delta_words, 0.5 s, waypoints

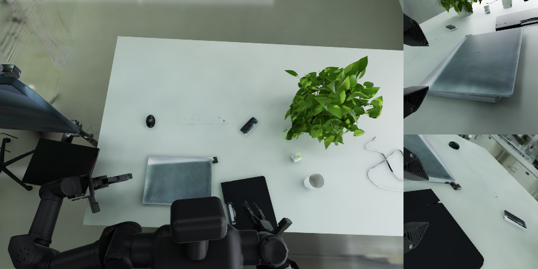R 239 1235 111, -34 45 83, 74 67 -7, 61. L -354 1209 237, 78 54 31, -58 82 2, 60. Camera 1343, 0 93 36, 100 -1 0

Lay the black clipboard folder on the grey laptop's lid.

R right 33 up 2 near 179 tipaway 8 cw 14 tipleft 29 close 1 L right 0 open 1
